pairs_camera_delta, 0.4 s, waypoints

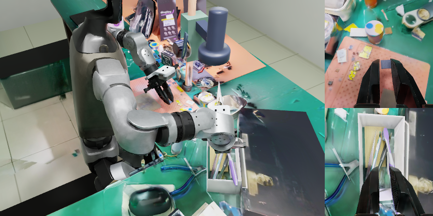R 158 107 819, 21 38 90, 98 -6 -21, 13. L 25 -25 1037, 52 85 13, -68 50 -54, 13. Camera 731, -2 -74 -67

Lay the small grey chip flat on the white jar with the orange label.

R: position x=+0 y=+0 z=+0 rotation rx=+0.0 ry=+0.1 rz=+0.0 grip=-1 | L: position x=+18 y=+4 z=-8 rotation rx=-0.2 ry=-2.7 rz=-2.4 grip=-6
